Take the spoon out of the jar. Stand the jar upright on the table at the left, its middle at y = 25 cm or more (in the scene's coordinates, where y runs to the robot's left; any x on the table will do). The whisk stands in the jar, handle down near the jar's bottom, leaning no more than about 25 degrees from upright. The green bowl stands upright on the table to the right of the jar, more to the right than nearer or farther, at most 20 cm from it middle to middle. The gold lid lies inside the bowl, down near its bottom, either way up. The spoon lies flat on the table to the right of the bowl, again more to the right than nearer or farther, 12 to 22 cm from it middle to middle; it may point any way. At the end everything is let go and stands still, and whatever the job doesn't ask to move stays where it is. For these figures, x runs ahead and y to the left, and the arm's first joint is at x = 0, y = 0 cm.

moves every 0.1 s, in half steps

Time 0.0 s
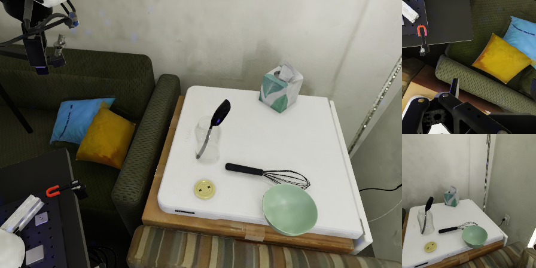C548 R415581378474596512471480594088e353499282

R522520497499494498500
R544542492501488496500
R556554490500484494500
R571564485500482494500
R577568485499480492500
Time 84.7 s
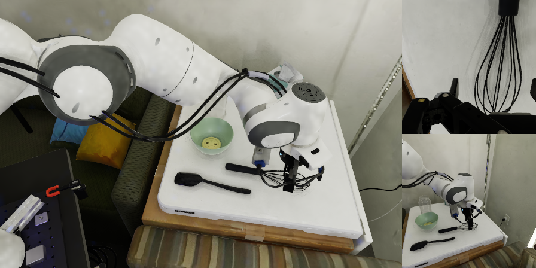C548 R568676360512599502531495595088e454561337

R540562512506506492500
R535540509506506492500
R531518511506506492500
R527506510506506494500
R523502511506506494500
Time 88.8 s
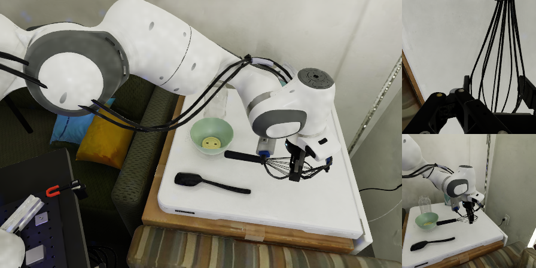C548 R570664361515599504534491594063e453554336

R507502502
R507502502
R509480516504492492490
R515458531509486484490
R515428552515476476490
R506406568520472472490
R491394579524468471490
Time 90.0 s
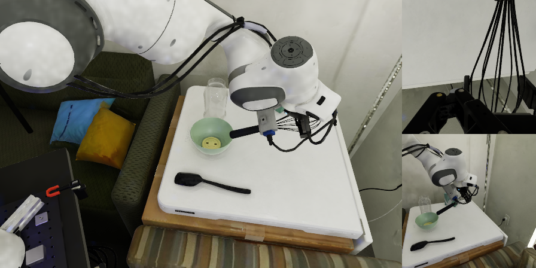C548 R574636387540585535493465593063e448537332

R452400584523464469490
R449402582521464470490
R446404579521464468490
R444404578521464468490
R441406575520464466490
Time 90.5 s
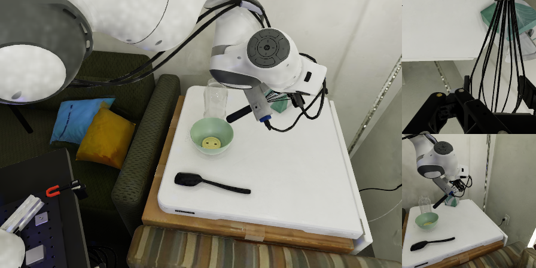C548 R567619405545568558464454581063e448530322

R440410573520464466490
R437412570520466466490
R438418567520466466490
R439426565520466466490
R441432564522468465490
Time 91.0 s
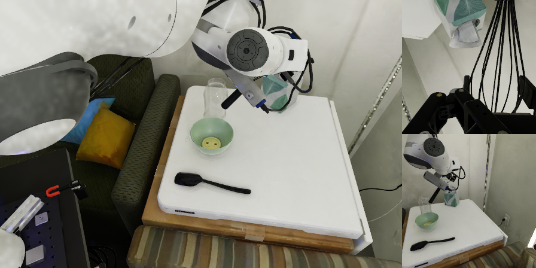C548 R555603420541550576437455563063e452530307

R440434560524468465490e550582397
R439434558524468465490
R440436554526468464490
R439436550526468464490
R456450534518478473490
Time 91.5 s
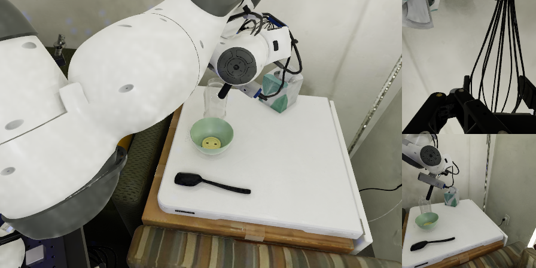C548 R543594431530531590418461541063e459543293

R453450530518476473490
R446446533521474468490
R430440536524468465490e515578451
R422438537528464463490
R421442528528464463490
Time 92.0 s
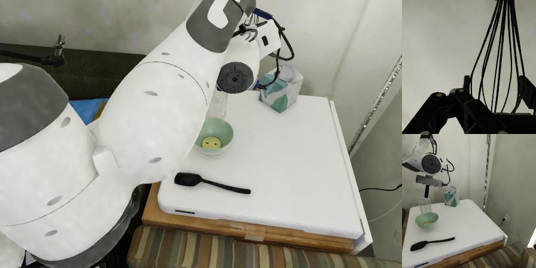C548 R532588439518516597406473521063e462555287

R427448520527466466490
R442454511522474472490
R449458506519476475490
R453460505517480475490
R457462504515480476490
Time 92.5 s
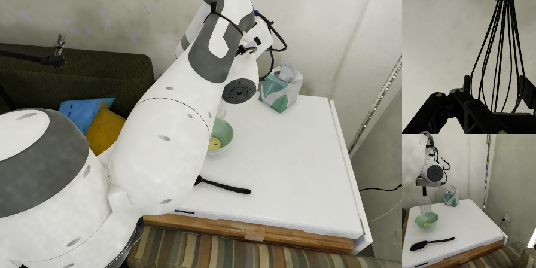C548 R523585442503503600401485504063e463563284

R461466503512484479490
R468470500511486482490
R472470499509488484490
R472472497509488484490e498500488
R472472497509488484490e497496491
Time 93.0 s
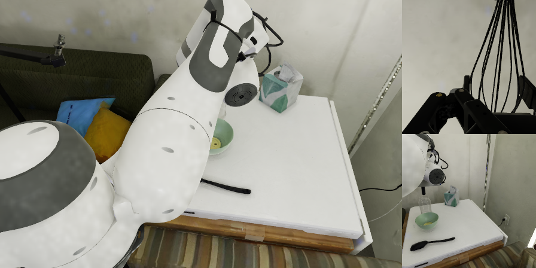C548 R518583444496497600400492496063e463566283

R473474496509488484490
R480478496507490489490
R485482494504492492490
R492486494502496493490
R496486493500496494490
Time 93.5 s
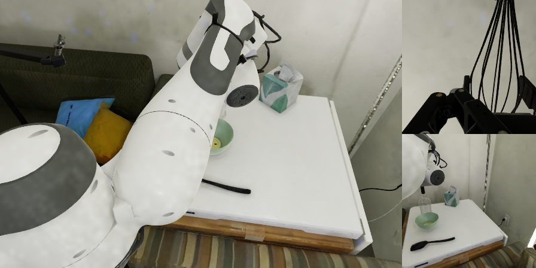C548 R515582444493494600400496492063e463567283

R496486493501496496490
R496486493501496496490
R498488494
R499492496
R497494499
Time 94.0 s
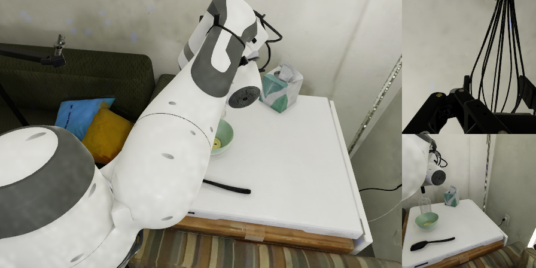C548 R515581443491493599400497491063e463566282

R496496501
R496498501
hold
hold
R496504501
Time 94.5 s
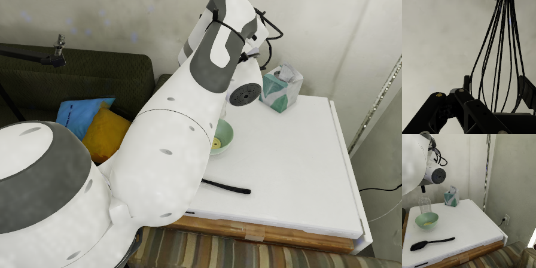C548 R515580443491494599400499491063e463565282

R496504501
R499504503
R501504502
hold
hold
hold
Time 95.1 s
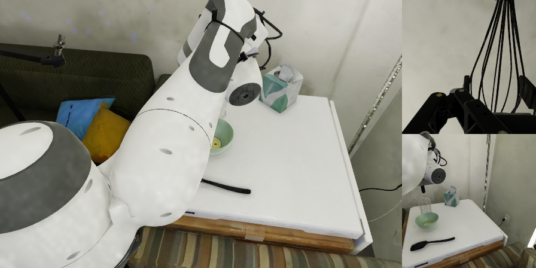C548 R515580443490494599400499490063e463565282

hold
hold
hold
hold
R501530504496502499490
